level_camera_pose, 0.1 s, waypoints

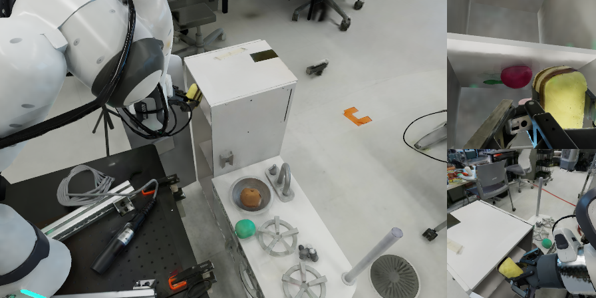R -107 733 797, 59 62 51, -65 0 76, 44. Camera 1029, 0 78 62, 100 0 0
R473683449559562551435500576044

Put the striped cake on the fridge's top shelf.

R481690460557563552432500574004
